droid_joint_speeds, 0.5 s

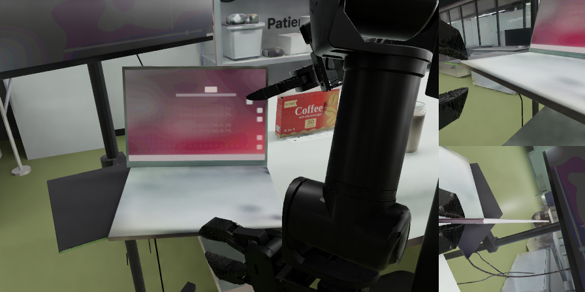R joints -16 -11 75 -107 -32 24 -5, 190 323 284, 17 95 -28, 93 -25 -28, 5. L joints 62 22 2 -52 -39 -18 78, -126 541 138, 81 53 -25, -21 -13 -97, 42. Camera -593 638 542, 87 -25 -42, -30 -95 -5

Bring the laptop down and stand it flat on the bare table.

[-0.05, -0.14, -0.04, -0.09, -0.07, 0.01, 0.12, 1.00, -0.24, 0.01, 0.03, 0.28, -0.10, -0.08, 0.07, 0.55]
